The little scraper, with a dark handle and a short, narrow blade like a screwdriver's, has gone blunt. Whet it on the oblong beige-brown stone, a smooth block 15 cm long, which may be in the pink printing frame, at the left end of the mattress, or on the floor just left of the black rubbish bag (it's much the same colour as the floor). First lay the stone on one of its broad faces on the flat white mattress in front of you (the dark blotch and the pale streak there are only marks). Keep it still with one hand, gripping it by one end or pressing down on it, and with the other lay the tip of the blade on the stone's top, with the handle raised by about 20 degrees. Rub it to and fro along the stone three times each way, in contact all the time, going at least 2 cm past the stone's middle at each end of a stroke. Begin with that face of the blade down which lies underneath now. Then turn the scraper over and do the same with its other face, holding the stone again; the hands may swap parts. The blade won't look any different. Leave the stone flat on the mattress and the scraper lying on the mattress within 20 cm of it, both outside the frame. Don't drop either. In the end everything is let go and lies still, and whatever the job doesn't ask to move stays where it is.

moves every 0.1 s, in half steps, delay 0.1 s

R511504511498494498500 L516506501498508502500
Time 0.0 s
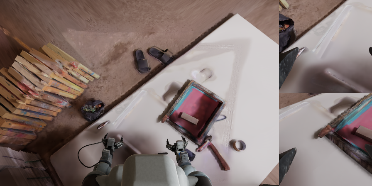C568 R559841308487557581599501515102e586763166 L454840312513556582599502483101e427765168

R523510521494488496500 L532512500494514504500
R544514540492482492500 L554518501490524504500
R552516550490476490500 L568522503490532506500e448524547
R546510542494482492500 L548514506494524504500e458518540
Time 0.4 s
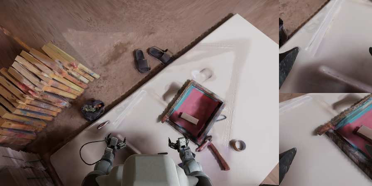C568 R563843312480562576597500525102e594765172 L461843312521561576596504471101e422767172

R546512542496484492495 L550518504492522504495
R544522540490478492495 L562524501488528507495
R544514538494484492500 L550514506494522504500
R546512542494484492500 L550514508494522504500
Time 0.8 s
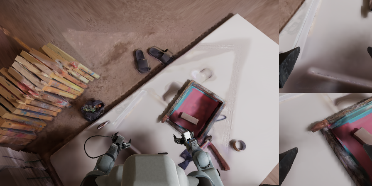C568 R571846320473567569592497539098e607768184 L471847312531567568589505454097e415772181

R544524540488476495500e574490582 L564524499488530507500
R544514540494482492500e564488571 L550514506494524504500
R542520536494484492500 L548514504494522506495
R536530534488478495500 L560526495490528508495
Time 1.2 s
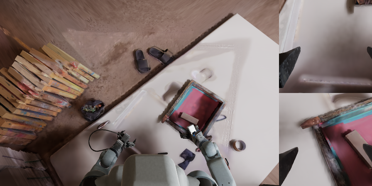C568 R579850327467572561586496551098e619766197 L481850313539572558580505440096e411777191

R542518538492482492500 L552516501494522504500
R542518538494484492494 L550520500494522506500
R538530536490478494494 L560528489490528508500e488526577
R540522536492482492495e528490573 L552520493492524506500
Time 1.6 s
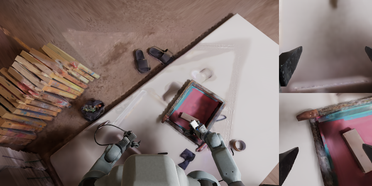C568 R585854334462577551577497563095e626765210 L492855311544577546568505427092e409782203

R542522538494484492500 L548522492494522506495
R538530534492478494500 L557530483492526508495
R542526536492482492500 L553526483492524508500
R544522538492484492500 L555526479490520508500e634552465
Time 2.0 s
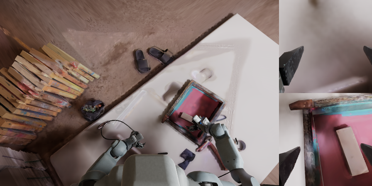C568 R592859340459582540568498574092e629765225 L503860309547581535553506415088e412787212

R538526536492482494500 L555530471488518509500e598536491
R540526538492484494500 L553532471490520506500
R536526536492484494494 L555530471494520508494
R536526536492482492494 L554534465494522510494e537516522
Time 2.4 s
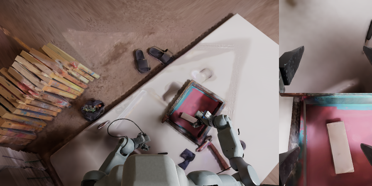C568 R600864347458586530557500582092e628766239 L513865304546586523540503408087e429795211

R538526536492482492495 L562534455492524508500
R525516525496490496500 L537522476496514504500
R513506511 L535522472498512506500
R502504498 L540528462498516508500e534508506
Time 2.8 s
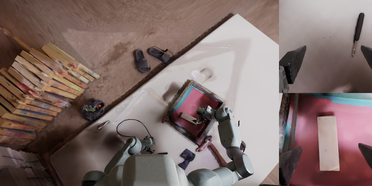C568 R605868352459588523550501587087e625768251 L521871298543589515528503404082e435797215

L554530451494520508500
L534522468496514506500
L527518479498510504494e530504501
L525518477498510506494e534504494
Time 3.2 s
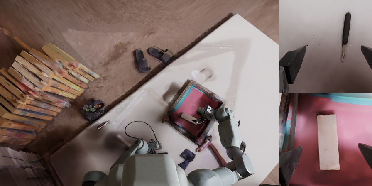C568 R605868352459588522550501587087e625768251 L529876291539592509517502401081e440799217

L529518471496510504495
L521516475496508502500
L515512485498506502500
L513508489500506502500e522500493
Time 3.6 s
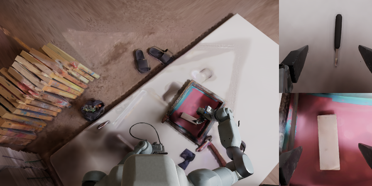C568 R605868352459588522549501587087e625768251 L533879287537593505511501401076e445799217

L513506489e526500491
L513506485498502502500
L509510488498504504500
L513508487
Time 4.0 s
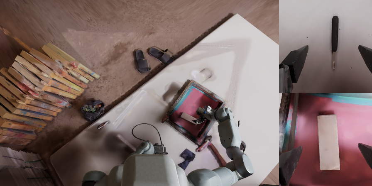C568 R605868352459588522549501587087e625768251 L535881285536593504508501400076e448799216

L508504496
hold
Le512500493
Le512500493
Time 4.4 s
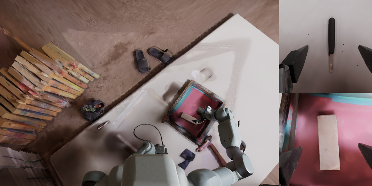C568 R605868352459588522549501587087e625768251 L536881284535594504507501400076e449799217

L502500496
hold
hold
hold
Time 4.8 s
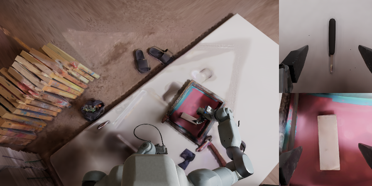C568 R605868352459588522549501587087e625768251 L537881284535594503507501400076e450799216

hold
hold
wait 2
R500506500 L500504498500502500489
R498512502 L498510498500502500489
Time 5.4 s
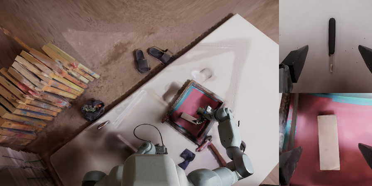C568 R605868352459588522549501587087e625768251 L536881284535594503507501400075e450799216

R498516502 L498512500500500500492
R498512502 L496510502
R500512502 L498510500500500500489
R500512502 L498512500500500500489
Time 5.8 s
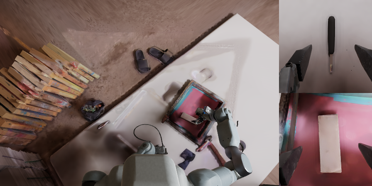C568 R604871352458588522549501587087e624769252 L536883284535594503506501400064e450799216

R498514502 L498512502500500500492
R500512504 L498508504
R500512504500500500494 L498508504500500500488
R500512504500500500494 L498510504502500500488
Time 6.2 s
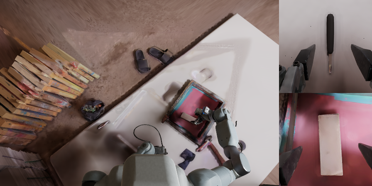C568 R603873352458588522549502587086e622770253 L536886283535594502506500400053e450799216

R498514502500500500495 L498512506502500500492
R500512502 L498510502
R500512502 L498510502500500500492
R500512504 L500510502500500500492
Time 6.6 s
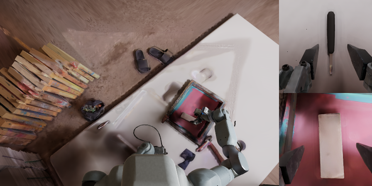C568 R602876352458588522548502587081e621771254 L535888283535594502506500400043e450799216

R498514502 L498510502500500500494
R500512502 L500508506
R500512502 L498508506502500500495
R500514504 L500508506502500500495
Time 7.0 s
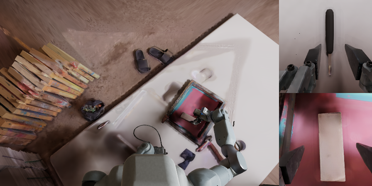C568 R602878353458588522548502587081e620772255 L535890283535594502505500400036e450799216

R500514504 L498508504
R500512502 L498508504
R502512502 L500506506e491502512
R502514502 L500506506e491502514
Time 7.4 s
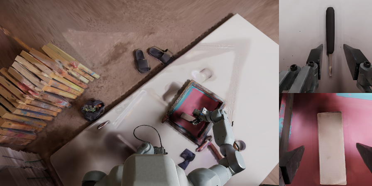C568 R601881353458588522548502587081e618773257 L535891283535594502505500400032e450799216

R502516502 L496508506
R502512502 L498508504
R502512502500502500495 L500508504
R502512504500502500495 L500506506
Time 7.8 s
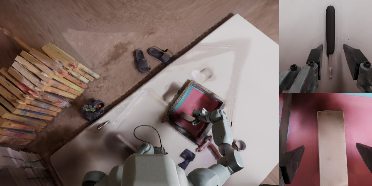C568 R601884353458588522549502587080e617774258 L535893283535594502505500400032e449799217

R502516502 L500506506
R502512502 L500504506
R504512500 L500504506
R504514502 L502502506e491502512
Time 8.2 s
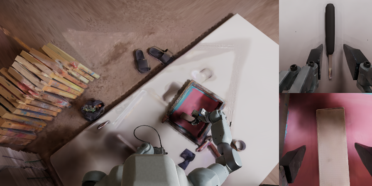C568 R601886353458588522549502587077e615775259 L535894283535594502505500400032e449799217

R504516502 L500502506e491502514
R502512502 L496502508
R504506502 L498504506
R504502502 L498506506
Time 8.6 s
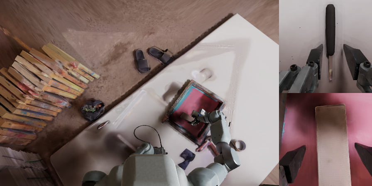C568 R600889353458588522549502587077e614775260 L535895283535594502505500400032e448800218

R504500502 L500506506
L500504506
L500504506
R500500500 L500500500
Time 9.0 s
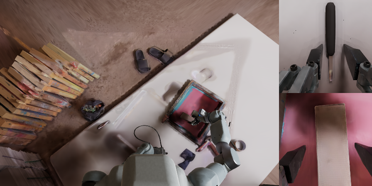C568 R601889353458588522549502587077e614775261 L535896283535594502505500400032e449800219

hold
hold
hold
hold
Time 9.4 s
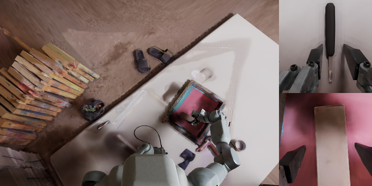C568 R601889353458588522549502587077e614775261 L535896283535593502505500400032e449800218

hold
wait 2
R502508500 L500500504500500500495
R504518500 L500500508500500500495
R500520500 L500500508
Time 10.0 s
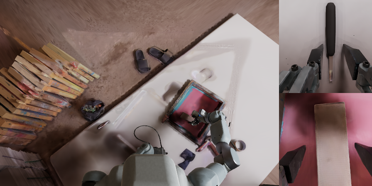C568 R601890353458588522549502587077e614776261 L535896283535594503505501400029e449800219

R498516502 L500500506
R498508502500498500460 L500500502500500500473
R498502502500498500460 L502502502500500500473
R498476502500500500460 L502482502500502498483e487500511
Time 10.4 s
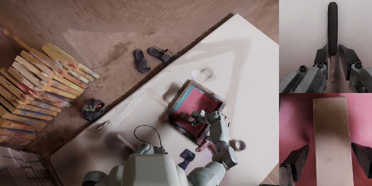C568 R601892353458588522549502587058e612776262 L535896284535594503506501400015e448800219

R496454500500500500460 L500462502500504498488e479500513
R486414505502498500460 L490434508500510496488
R472390507502498502460 L487414511500514492488
R446410505 L469430522500516490490
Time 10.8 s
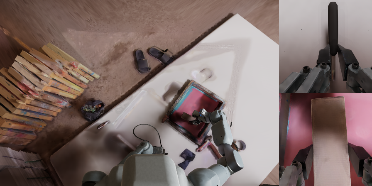C568 R601882351460589520550503587050e618774256 L533888283537593499501499400012e443800221

R430442499504500502490 L459454524499518488490
R419460490 L447470527500518490490
R450472494 L467482518502510494490
R452482500 L469488518500510494490
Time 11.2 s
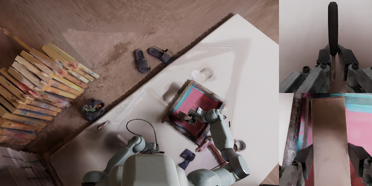C568 R590872350459589521550503586050e622772249 L526879287543590493489498401012e433798226

R442492497502502502490 L461488514498516490490
R419492490 L439490529500516492490
R440492495 L459494520500508496490
R444492497502502502490 L463496516500510496490e460486532
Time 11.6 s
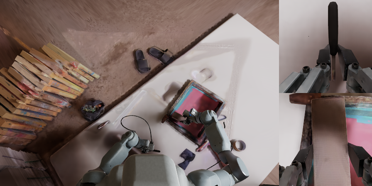C568 R579871348459589522551503586050e621774246 L518877290547587488479497402012e426796230

R438494493 L459494514498516490490e450482540
R413494488 L439498527500518492490
R442494495 L461498518500510496490
R446494495 L461500516498510496490
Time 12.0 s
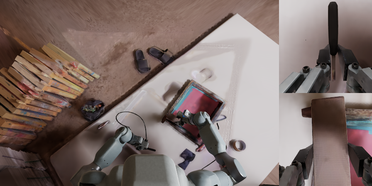C568 R568871346459589522552502585050e618776245 L510876293551584482469498405012e418793237

R440496493502502500490 L457498514498516492490e462478540
R413494486 L437502527498516492490e452472550
R437494489 L457504518500510496490
R444494493500500502490 L461506514500510496490
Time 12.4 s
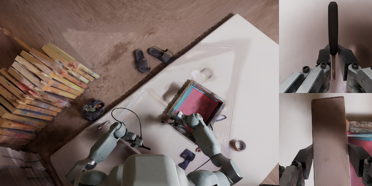C568 R556871343460589523553502585050e615780243 L502876296553581475460498408012e412790243

R440498495 L457504512498516492490
R413496488502500502490 L439506523498518492490e470472551
R441496491 L461504518498510496490e470472546
R444496493502500502490 L457508516498510496490
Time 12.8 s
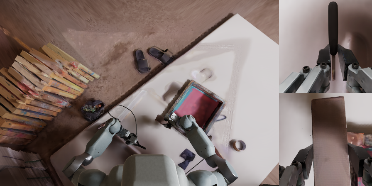C568 R545872341460589523554502584050e610784243 L494876298555577468451499413012e408787249

R438498493 L457504512498516492490
R413496486500500504490 L439508521498516492490
R441496491e381568448 L461504518498510496490e482474541
R446494495500506502490e363566445 L482506509e478474533
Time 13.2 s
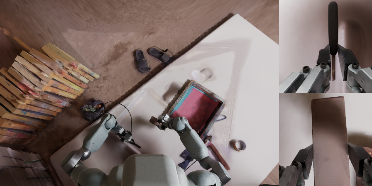C568 R534873339461589524553501585050e601789240 L486876301556573462443501418012e406784256

R436492497500508504490 L494504500
R417494490500504506490 L498502496
R448494495
R450496494 Le485482515
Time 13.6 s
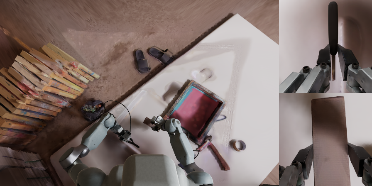C568 R521873336461589524556502583050e578799232 L484877302555574461442500419012e404781260

R444498495502504500490 Le483478519
R413496486 L496500500
R441496491
R452504494
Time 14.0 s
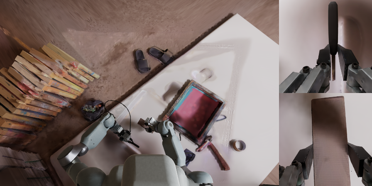C568 R510873334461589525557502582050e564801228 L484877302555574461442500419012e402779262

R446518495500502500490 Le487484515
R429518487 Le487480517
R451536490 L496502502
R478550497
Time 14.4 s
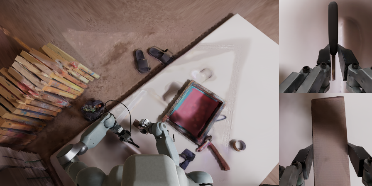C568 R500877333461588526558502581050e557801227 L484877302555574461442500419012e401777263

R488546499
R490534502
R494528506 Le489484513
R494526504 Le489484513
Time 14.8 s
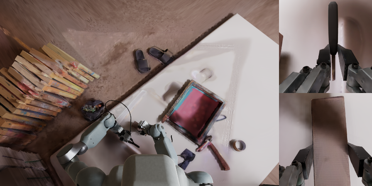C568 R499886332461589525558502581050e556801228 L485877302555574461442500419012e401777264

R494520504e519500515 L494502500
R494514506e523500517
R496512506
R494510506
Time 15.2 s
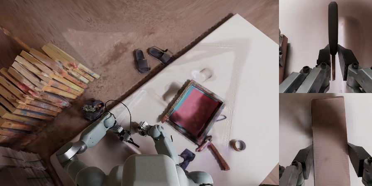C568 R499891332462589525558502581050e559801230 L485877302555574461442500419012e400775265

R492508506
R490506506e517500513 Le492488510
R492506504e521500515 Le492488510
R498506502
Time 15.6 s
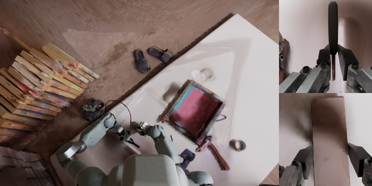C568 R498893333461588526558502581050e560801232 L485877302555574461442500419012e400774266

R500504498
R500504498
R502504496
R502504496
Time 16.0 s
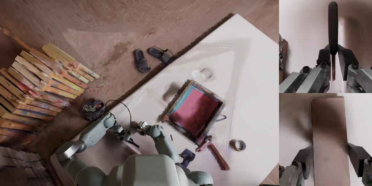C568 R498893333461588526558502581050e561801233 L484877302555574461442500419012e400774267

R502504496
R502504496
R502504496
R502504496
R502504496
R502504496500502500527
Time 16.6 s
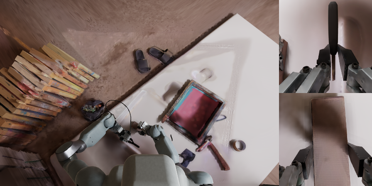C568 R498893333461588526558502581050e561801233 L485877302555574461442500419012e400774267

R502504496500502500527
R500504496498500500524
R498496504500500500508
R498494508
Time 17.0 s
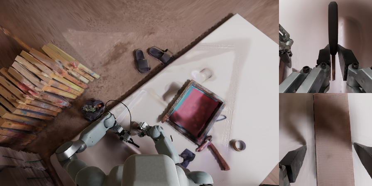C568 R498894332461589525558502581075e561801232 L485877302555574461442500419012e400774267

R498496504
hold
hold
R500476500
R500452500
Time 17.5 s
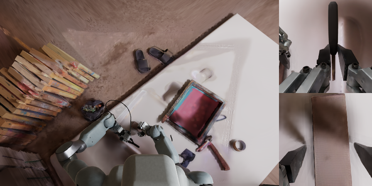C568 R498893332461588526558502581075e562801232 L485877302555574461442500419012e400774267

R504434500512490499495
R508430494522482497495
R513450485528476495494e568492465
R509464484530474497500e568488467
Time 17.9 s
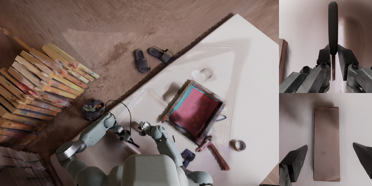C568 R500881333461586532552493585071e568800228 L485877302555574461442500419012e400774267

R515480481530472495495
R513484481528472495500
R513488481528474495495 Le494490506
R515490483530474495500 Le494490508
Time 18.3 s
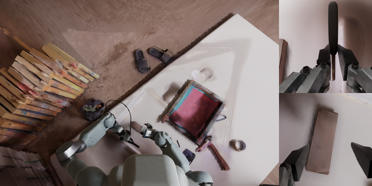C568 R503876331457580542535472589066e581797222 L485877302555574461442500419012e400774267

R515494479530474495494 L502502506
R517494479528474495495 L511502513
R515494477528474495493 L521502527
R515494481528474495495 L526502535
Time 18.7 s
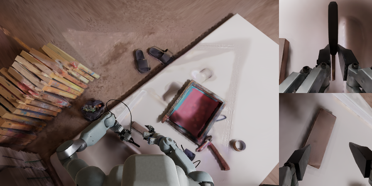C568 R506873328451571551518451586060e591794217 L486878304555574461442500419012e401773269

R515498479528474495493 L528502539
R517500479528474495495 L526502539
R519502477528474493493 L526502539
R519502479528474493495 L526504539
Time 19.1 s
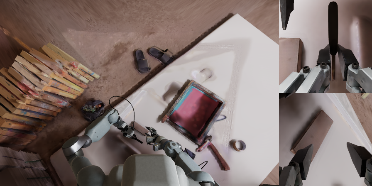C568 R509871326444561556501433574053e600789216 L491878311555574461442500419012e408775275

R519502479528474495493 L526504539
R521504479526474495495 L526504539e532494538
R521506479526476493493 L524504537e532492538
R521504483528476493495 L522506539
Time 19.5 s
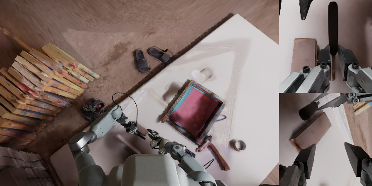C568 R513870322436552557486419557046e607785217 L497879318555573461442500419012e415776281

R511506487516484497500 L513502523
R513506489514486497500 L513502521
R510500490518484497500 L511504521
R517506489516484495500 L517500525
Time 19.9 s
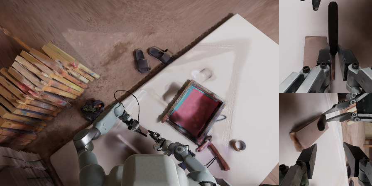C568 R515870320430545556478412542043e610783219 L500880323555574461442500419012e420776285

R510506494508492496500 L509500516
R508504496508494498493 L507500512
R506500492510492498493 L507500512e509488518
R510504492508490498495 L511500515e511486521
